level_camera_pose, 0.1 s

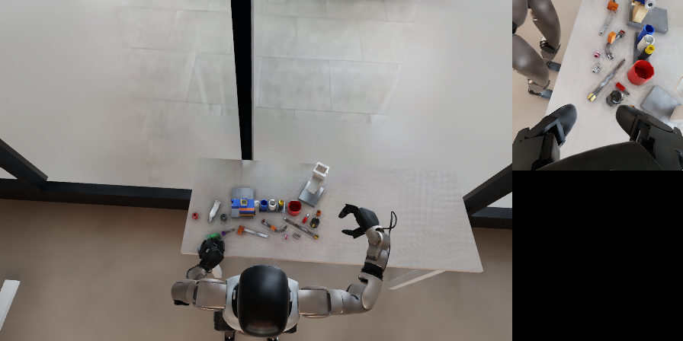R 321 1064 369, -64 77 4, -13 -16 98, 41, tips -13 58 129, -14 108 127, -47 42 59. L -182 1223 352, -35 27 90, 93 1 36, 17, tips 5 72 123, 6 95 129, 45 42 56. Camera 1254, 1 88 48, 100 -1 0
R580766342436577504487484598041t500500500i500500500m500500500 L454806338465527590593501536017t500500500i500500500m500500500

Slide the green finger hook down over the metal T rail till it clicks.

R580766342436577504487484598039i500501500 L457803335467533589594500535030t500499500i500501500
